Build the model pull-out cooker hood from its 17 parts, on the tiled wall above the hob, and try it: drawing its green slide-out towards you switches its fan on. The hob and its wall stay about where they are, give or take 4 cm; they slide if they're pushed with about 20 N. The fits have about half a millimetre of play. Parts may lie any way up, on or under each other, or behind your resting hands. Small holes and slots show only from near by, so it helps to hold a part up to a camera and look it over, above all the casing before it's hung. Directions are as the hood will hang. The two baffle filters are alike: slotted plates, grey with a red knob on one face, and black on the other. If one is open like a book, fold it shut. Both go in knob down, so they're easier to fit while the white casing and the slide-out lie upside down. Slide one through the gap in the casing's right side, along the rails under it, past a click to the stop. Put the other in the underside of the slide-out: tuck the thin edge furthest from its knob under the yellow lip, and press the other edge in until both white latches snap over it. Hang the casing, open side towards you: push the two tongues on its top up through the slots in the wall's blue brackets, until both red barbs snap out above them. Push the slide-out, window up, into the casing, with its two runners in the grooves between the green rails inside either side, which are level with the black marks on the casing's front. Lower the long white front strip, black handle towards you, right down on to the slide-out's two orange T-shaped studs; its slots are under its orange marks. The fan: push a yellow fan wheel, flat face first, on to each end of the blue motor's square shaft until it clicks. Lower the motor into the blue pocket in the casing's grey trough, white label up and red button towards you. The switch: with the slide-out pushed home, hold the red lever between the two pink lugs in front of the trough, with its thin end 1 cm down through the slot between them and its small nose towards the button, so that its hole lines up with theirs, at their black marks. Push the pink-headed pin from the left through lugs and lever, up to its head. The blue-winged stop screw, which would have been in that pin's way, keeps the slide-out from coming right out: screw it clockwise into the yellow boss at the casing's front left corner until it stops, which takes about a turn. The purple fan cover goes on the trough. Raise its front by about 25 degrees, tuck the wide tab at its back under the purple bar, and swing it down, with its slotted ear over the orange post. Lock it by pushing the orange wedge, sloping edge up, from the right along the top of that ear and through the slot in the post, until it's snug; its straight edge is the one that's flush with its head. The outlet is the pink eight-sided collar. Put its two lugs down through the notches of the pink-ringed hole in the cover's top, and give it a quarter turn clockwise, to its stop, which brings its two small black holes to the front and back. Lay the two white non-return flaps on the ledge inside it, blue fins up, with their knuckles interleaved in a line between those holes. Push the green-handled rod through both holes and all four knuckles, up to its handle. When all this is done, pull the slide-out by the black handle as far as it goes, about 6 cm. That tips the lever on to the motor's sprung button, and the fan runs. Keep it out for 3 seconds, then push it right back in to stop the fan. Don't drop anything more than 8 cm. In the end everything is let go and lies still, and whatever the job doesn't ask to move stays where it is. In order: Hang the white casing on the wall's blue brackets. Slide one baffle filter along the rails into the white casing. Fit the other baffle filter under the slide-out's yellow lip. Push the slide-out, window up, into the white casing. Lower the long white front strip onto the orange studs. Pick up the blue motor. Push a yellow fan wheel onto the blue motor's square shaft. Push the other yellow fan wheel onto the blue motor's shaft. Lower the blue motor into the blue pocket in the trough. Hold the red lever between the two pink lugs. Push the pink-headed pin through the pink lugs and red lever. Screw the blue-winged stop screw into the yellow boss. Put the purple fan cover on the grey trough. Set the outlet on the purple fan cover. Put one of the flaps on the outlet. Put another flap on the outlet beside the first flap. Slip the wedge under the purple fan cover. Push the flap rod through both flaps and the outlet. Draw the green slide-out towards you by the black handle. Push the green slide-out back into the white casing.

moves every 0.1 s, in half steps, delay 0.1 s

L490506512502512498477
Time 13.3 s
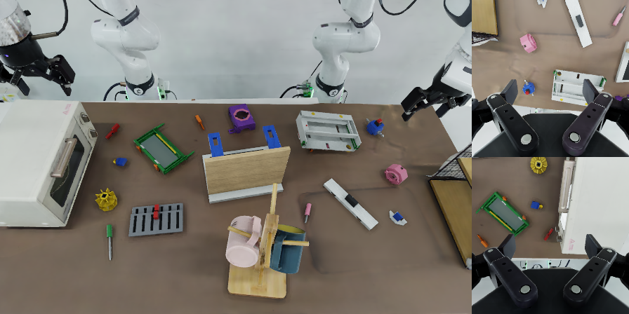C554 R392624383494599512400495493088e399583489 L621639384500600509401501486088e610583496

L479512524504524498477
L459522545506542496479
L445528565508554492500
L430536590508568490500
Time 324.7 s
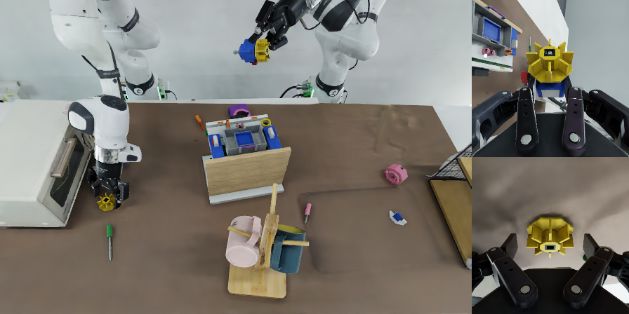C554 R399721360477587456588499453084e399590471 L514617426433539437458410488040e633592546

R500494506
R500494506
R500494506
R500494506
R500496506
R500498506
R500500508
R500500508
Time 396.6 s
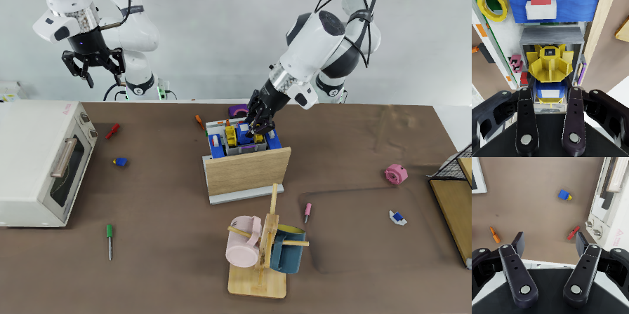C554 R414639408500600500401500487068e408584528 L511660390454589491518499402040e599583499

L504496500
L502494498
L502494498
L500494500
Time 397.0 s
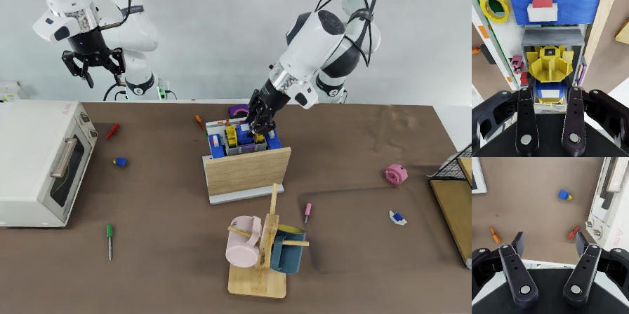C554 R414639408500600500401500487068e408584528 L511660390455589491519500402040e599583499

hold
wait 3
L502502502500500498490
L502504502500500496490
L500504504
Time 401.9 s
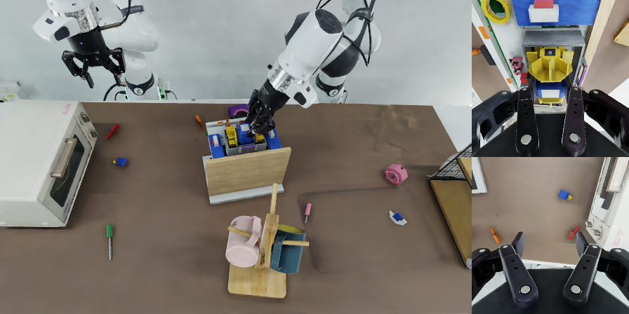C554 R414639408500600500401500487068e408584528 L511661391457590491520499402040e598583499

L504502504
L504502504
L504502504
L506502504
L508502502
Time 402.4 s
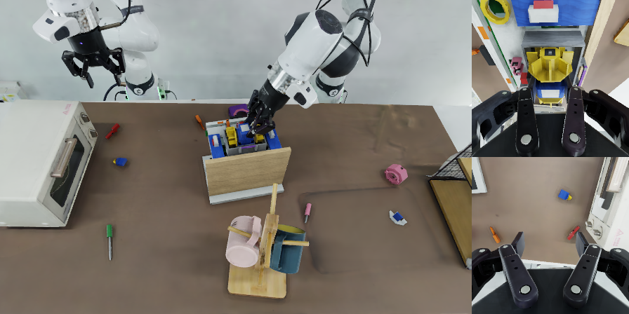C554 R414639408500600500401500487068e408584528 L511661391457590491520499402040e598583499

L508502500
L506502498
L508502496
L506504494
L504504492
L502504492
L500504490
L498504490
L496504492
L496504492
L494504494
L494504496
L492504498
L492504500
L492504500
L494504502
L496506504
L496506504
L498506506
L498506504
L500506502
L500506500
L500506498
L500510498
L500512498
L500516498
L500518498
L500522498
L500524498
L500524498
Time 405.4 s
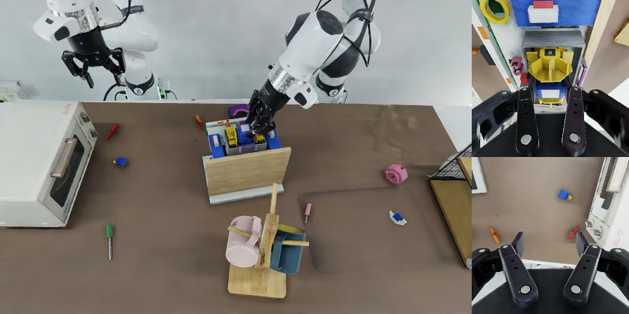C554 R413639408500600500401500487068e408584528 L511661390456589491520499402040e599583499

L500522498
L498516498
L498514498
L498514498
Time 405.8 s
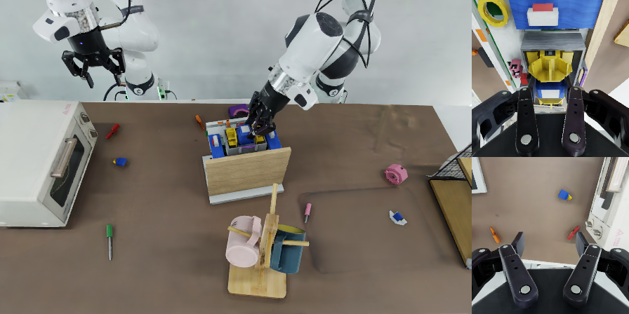C554 R413639408500600500401500487068e408584528 L512662390456589490520499402040e598583499

L498514498
L498514498
L498514498
L498514498
L498514498
L498514498
L498514498
L498514498
L498508500
L500502500500500500490
L500502500500500500514
L500502500500500500508
L500502500500500500508
hold
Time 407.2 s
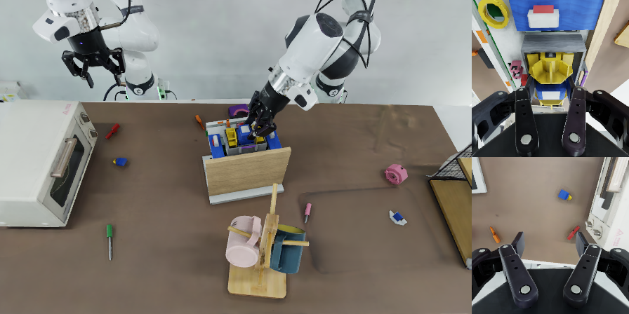C554 R413639408500600500401500487068e408584528 L512664391457590491520500402049e599583499

L494492494
L492492494
L492492494
L492492494
L492492494
L492492494
L492492494
L492492496
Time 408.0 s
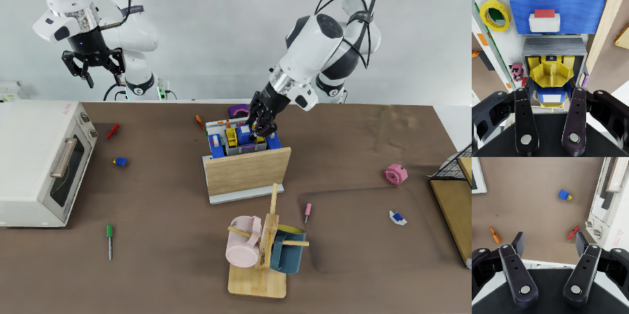C554 R413639408500600500401500487068e408584528 L512663391456590490520499402048e599583499

L494496496
L496498498
hold
hold
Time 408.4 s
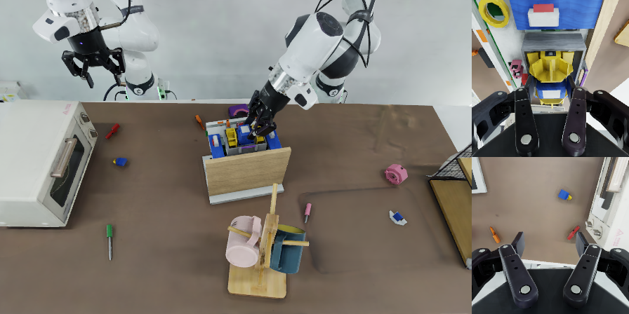C554 R413639408500600500401500487068e408584528 L512662391456589490519499402048e599583499

hold
hold
hold
hold
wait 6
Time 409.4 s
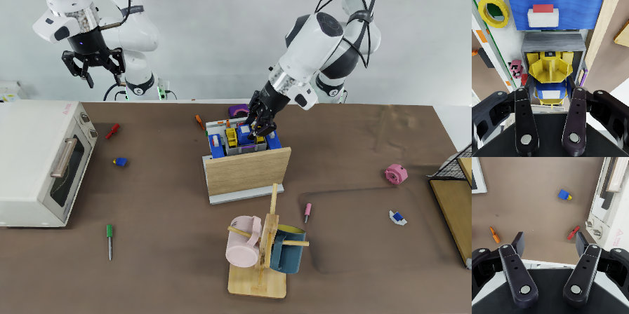C554 R413639408500600500401500487068e408584528 L512663391456589490520499402048e599583499

hold
hold
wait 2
R496510506502482500460 L504490502
R492520512502464500460 L510482502
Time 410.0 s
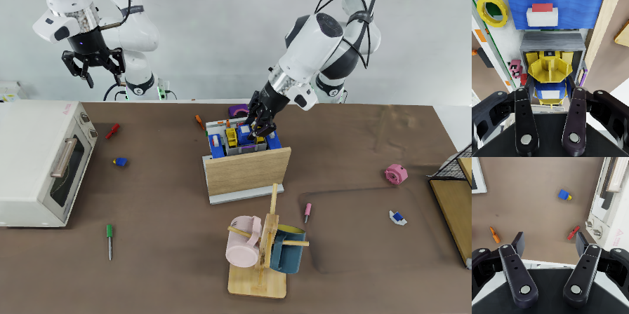C554 R413639408500600500401500486067e408584528 L511663390456589490520499402048e599583499

R483538524504442498460 L518468504
R477556533506426498477 L526456511
R475570543506414496492 L542442517500506496500
R477578547504410496500 L557428525498512494500
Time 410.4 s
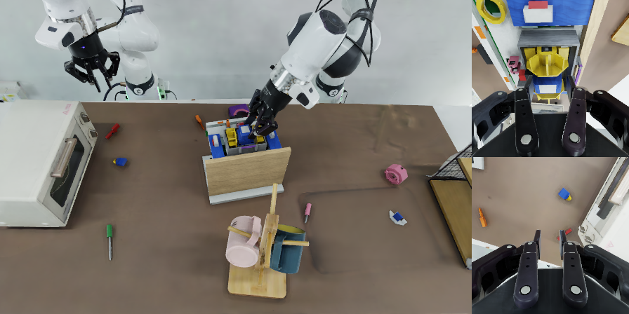C554 R410644411500600504412502453026e406584528 L513659389455589491519500402048e599583500

R479580550502408494500 L589428532494526490500
R479580554500406494500 L613432539490538488500
R479580558500406494500 L641446543488552484500
R477582559500404496500 L657458548486560482500
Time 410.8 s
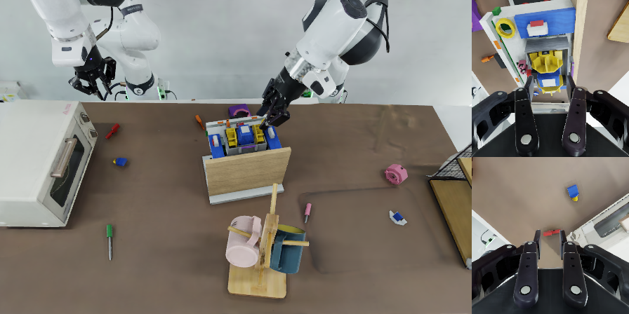C554 R406654416500600509439507421026e402584530 L522650391458590494507497400048e601582503

R479584560500404494500 L665468550486566480500
R479586558500404494500 L665474552486568480500
R479588558500404494500 L663480554486572480500
R479590558498404494500 L661484554486572482500
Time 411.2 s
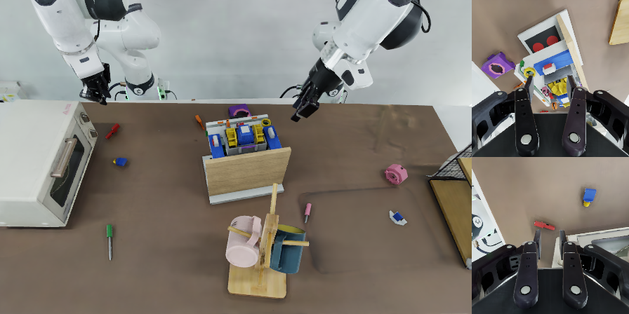C554 R400666422497599513484512402026e398585533 L546646395466594501474492404048e605581508

R481594558500404492500 L659486554486574482500
R483596558500404492500 L659490556486574482500
R483600558500404492500 L659492558486576480500
R485604556500406492500 L659496562484576480500
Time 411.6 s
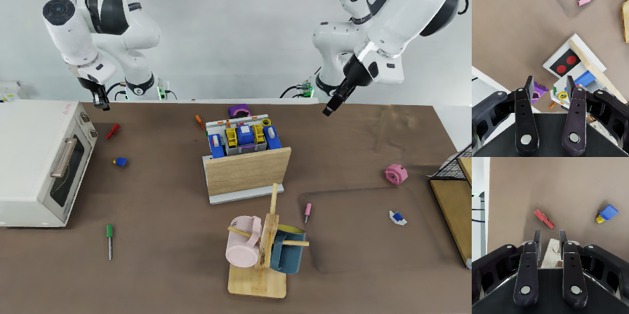C554 R395679429493599514533516407026e393586537 L570645398477597506439490421048e608581512

R487604554498412490500 L651498563486574482500
R491602552498418490500 L647502565486572482500
R497596544498432492500 L633504565488566484500
R501590538498442492500 L621504563488562484500
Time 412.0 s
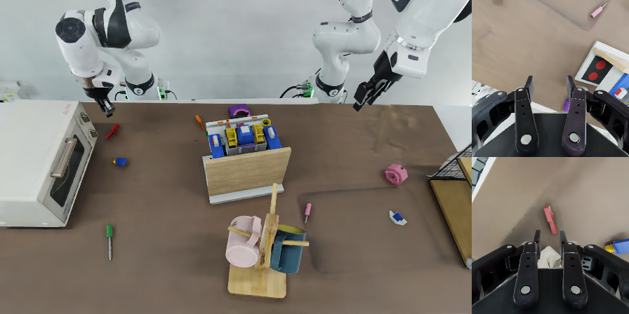C554 R390694435489598514569518430026e389587539 L593645402489599505414493449048e611581517

R507582530496462494500 L601504558490556486500
R511574522494476494500 L585506552490550488500
R514552516494486494500 L565506546490542490500
R516534510496492496500 L551506539490536492500
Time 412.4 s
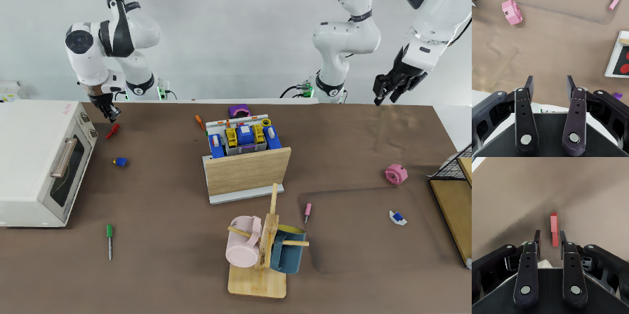C554 R388704439488599512581517444026e387588539 L609645406497600504404498474048e613582523

R516520506496494496500 L531506533492526496500
R514512502496496496500 L515504530494516498500
R514512502496496496500 L507502526494510498500
R514512504498496496500 L503502524496508498500
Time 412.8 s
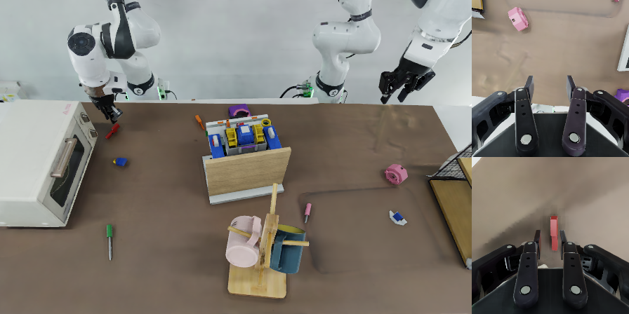C554 R388706439488599511582516445026e387588539 L613645407499600502401499484048e614582525

R514512504 L503502524496506498500
R510508504 L503502524496506498500
R506502502 L503500522496504498500
L502498518
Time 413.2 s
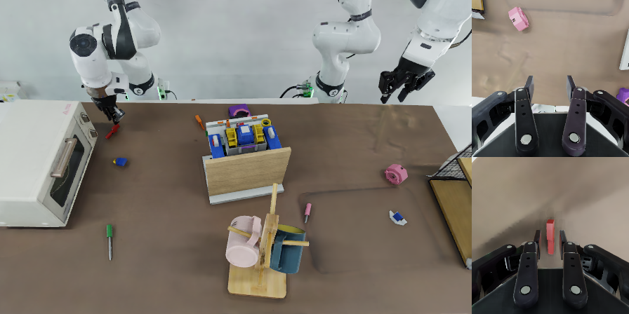C554 R390708440490599511583515447026e386588539 L614646409500600502401500486048e614583527

L502498512
L502498506
hold
L502502494
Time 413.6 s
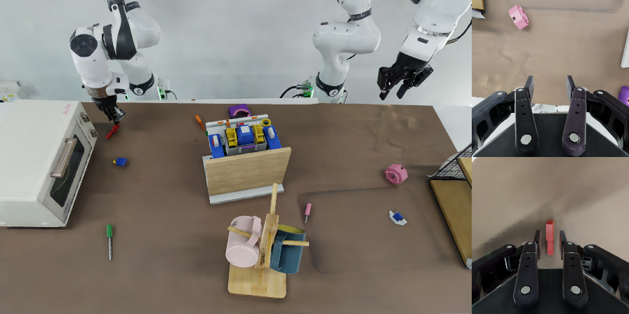C554 R390708440490599511584515447026e386588539 L613645411500600500401500487048e614583531

L500502492
L500502492
L500502492
L500502492
